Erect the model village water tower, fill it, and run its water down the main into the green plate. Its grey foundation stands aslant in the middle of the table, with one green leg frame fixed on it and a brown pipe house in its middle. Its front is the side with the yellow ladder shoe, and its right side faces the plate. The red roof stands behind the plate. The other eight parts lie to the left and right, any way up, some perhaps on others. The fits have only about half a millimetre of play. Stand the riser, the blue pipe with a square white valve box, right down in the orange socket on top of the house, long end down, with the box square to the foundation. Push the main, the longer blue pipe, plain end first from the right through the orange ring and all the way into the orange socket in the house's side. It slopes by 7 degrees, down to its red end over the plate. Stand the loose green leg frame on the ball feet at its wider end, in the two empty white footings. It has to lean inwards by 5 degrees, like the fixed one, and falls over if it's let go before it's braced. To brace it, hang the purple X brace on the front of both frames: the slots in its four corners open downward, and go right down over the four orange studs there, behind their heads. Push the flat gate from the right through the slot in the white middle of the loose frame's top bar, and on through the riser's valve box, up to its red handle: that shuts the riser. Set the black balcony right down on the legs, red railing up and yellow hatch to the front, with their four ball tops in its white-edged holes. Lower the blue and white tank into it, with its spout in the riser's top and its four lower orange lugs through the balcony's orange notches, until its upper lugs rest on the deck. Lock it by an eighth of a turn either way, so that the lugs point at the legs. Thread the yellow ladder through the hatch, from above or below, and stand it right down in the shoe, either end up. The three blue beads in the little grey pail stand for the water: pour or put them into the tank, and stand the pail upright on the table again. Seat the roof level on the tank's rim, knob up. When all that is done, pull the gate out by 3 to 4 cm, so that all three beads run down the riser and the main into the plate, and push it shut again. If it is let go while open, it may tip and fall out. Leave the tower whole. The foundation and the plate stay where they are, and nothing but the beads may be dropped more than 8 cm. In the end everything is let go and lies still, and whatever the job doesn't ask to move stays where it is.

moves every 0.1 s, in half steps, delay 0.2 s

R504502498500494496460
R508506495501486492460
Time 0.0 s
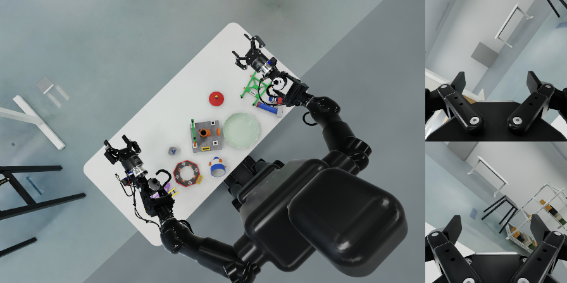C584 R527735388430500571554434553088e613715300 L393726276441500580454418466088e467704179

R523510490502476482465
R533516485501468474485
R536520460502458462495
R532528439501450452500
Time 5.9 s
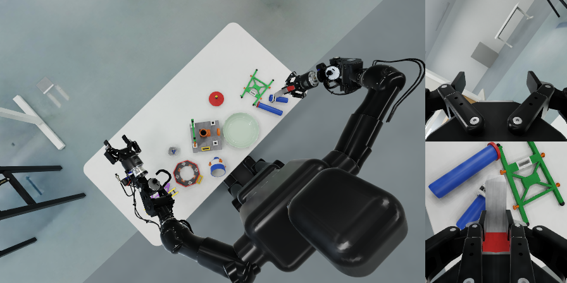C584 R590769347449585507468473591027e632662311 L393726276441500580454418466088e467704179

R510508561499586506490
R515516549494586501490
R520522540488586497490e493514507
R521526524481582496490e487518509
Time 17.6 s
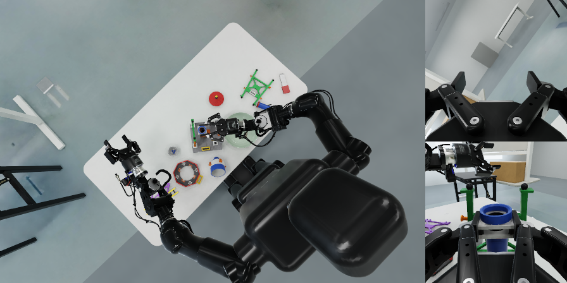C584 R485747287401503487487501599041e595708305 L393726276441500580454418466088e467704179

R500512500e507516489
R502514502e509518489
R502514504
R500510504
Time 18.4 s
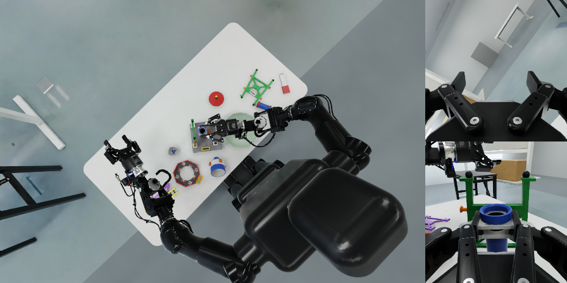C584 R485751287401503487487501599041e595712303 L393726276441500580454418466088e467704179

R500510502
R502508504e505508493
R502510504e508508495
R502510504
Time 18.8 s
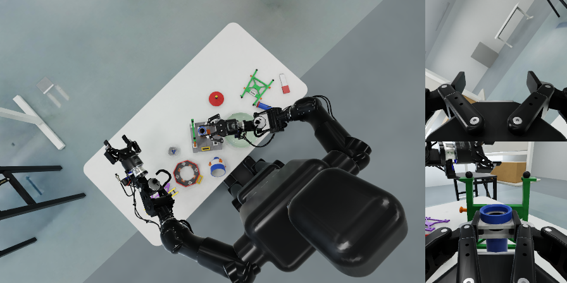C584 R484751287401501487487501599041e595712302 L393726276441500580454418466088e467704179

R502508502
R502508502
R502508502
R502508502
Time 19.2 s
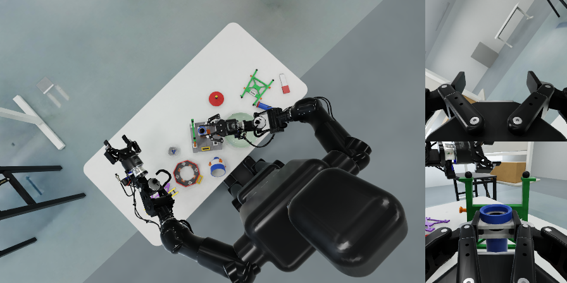C584 R484751287401501487487502599041e596713302 L393726276441500580454418466088e467704179

R502508502500500498521
R502508502500500498521
R502504500500500500515
hold
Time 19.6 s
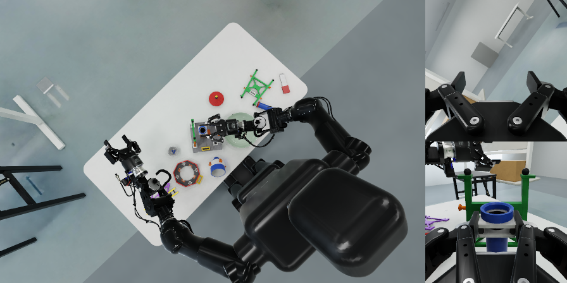C584 R485752287401502487487502599053e596713302 L393726276441500580454418466088e467704179

R512496501
R522494502
R545498510
R561502510
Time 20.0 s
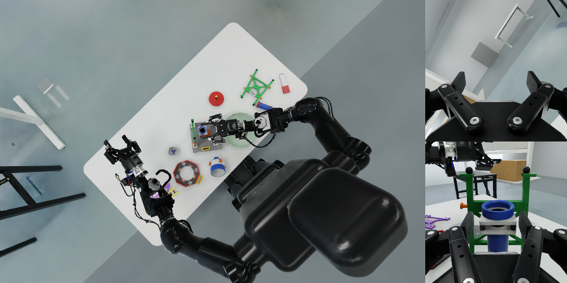C584 R486752287401502487487502599061e598713302 L393726276441500580454418466088e467704179

R576500515520488498500e568480519
R584496514540476496500e569462527
R587504529558466492484
R587512527567458487484
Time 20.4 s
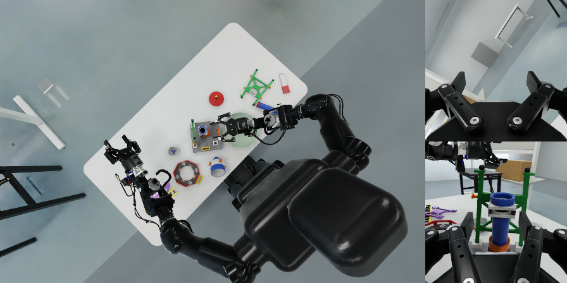C584 R501752289403506478478488597061e608707306 L393726276441500580454418466088e467704179

R588524537573456483489
R589534541572454479500
R587540546570452477500
R583540546568452475500
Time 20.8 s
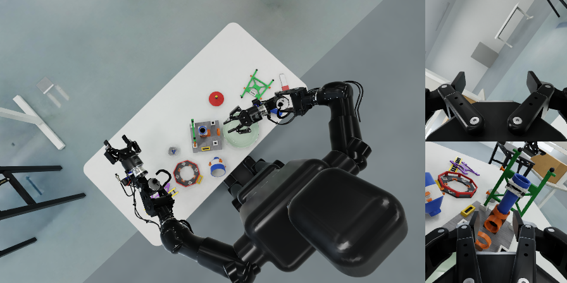C584 R516755292414529458450454573046e616695312 L393726276441500580454418466088e467704179

R576536541564450476500
R570532535560446476500e497462508
R564528534558442476500e485466508
R560524532556440474500
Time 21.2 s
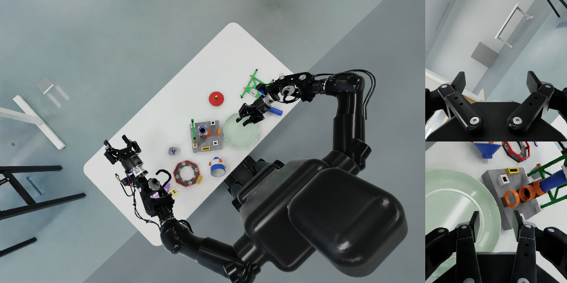C584 R535765300444569454419444515046e616683316 L393726276441500580454418466088e467704179

R560524534554438473500
R560524536551436471500
R560526540549436467500
R557526543547434465500e432466503
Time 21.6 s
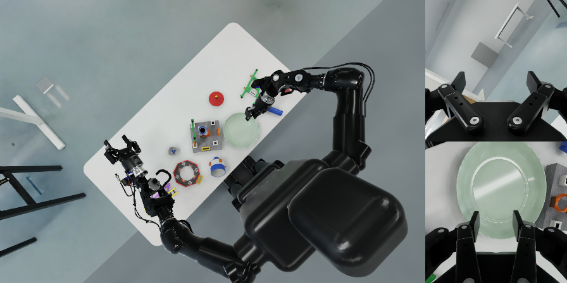C584 R548771307479593469415467459046e610676317 L393726276441500580454418466088e467704179

R551522545543438468500e425466497
R549516547541440468500
R539512544533448471500
R528508537527454473500
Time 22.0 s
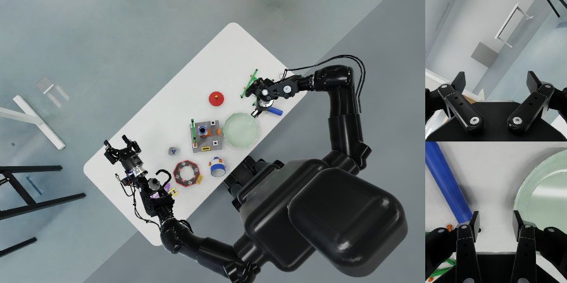C584 R558776314507600494435500424046e600672317 L393726276441500580454418466088e467704179

R519516532520468482500e449492489
R517526524513478489500
R512524517508490495500
R509522505
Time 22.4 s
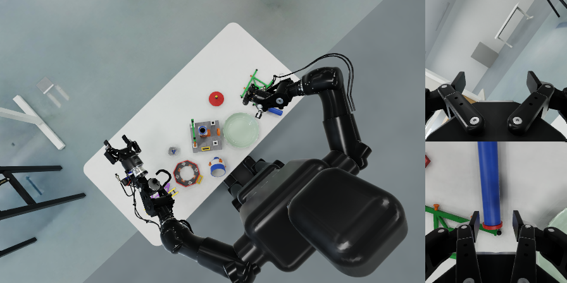C584 R564780322521596517462524411046e590671315 L393726276441500580454418466088e467704179

R504512502e479494494
R502506500e479488494
R498498504
hold
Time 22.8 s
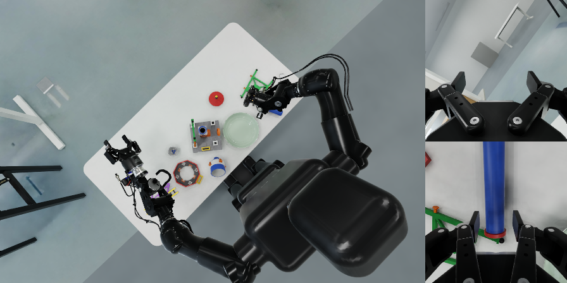C584 R565783322522596518463525411046e588672315 L393726276441500580454418466088e467704179

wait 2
R502508502502500498500
R506516501504502496500
R508522501
R506520503e471498489
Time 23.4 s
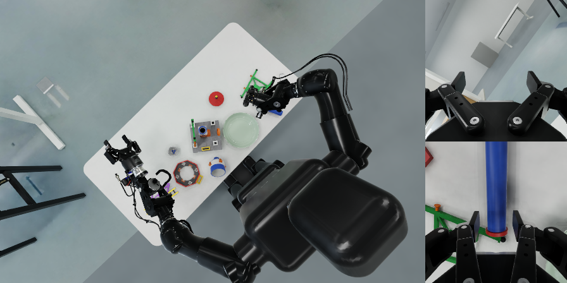C584 R565784323523595520463527411046e585672314 L393726276441500580454418466088e467704179

R504518504e467492487
R503512508
R505514506
R504510504
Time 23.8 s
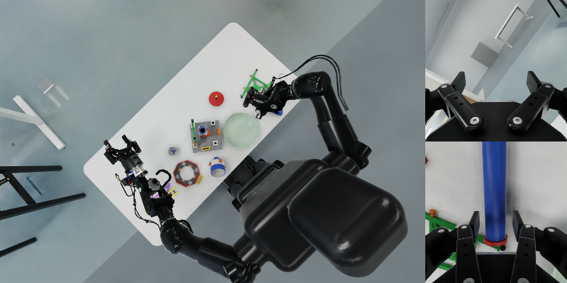C584 R566788323523595520463528411046e581673312 L393726276441500580454418466088e467704179

R504508502e479494490
R502508502e475494488
R501504506502498500460
R500502502500500500460
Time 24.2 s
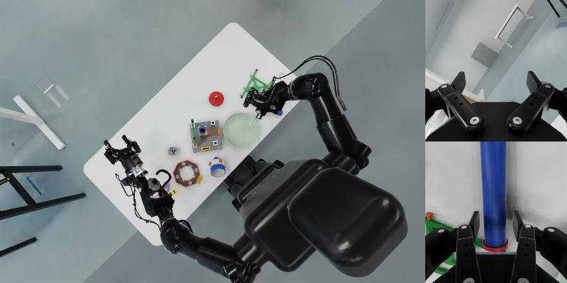C584 R567790323524595519463527411046e579673311 L393726276441500580454418466088e467704179

R500500500500500500466
R500500500500500500471
R500500500500500500471
R500500500500500500471
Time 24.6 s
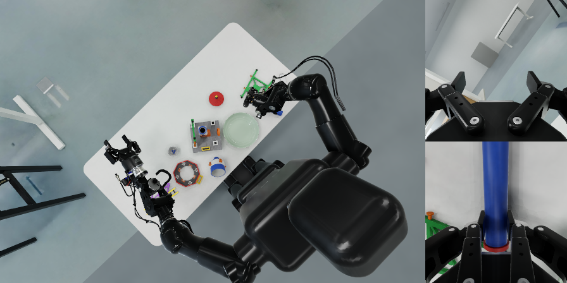C584 R567790324523595520463527411029e578673311 L393726276441500580454418466088e467704179

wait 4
R500490500
R500478500
R502460498498510502490
R501448494499520506490
R496444482497540512490e514440499
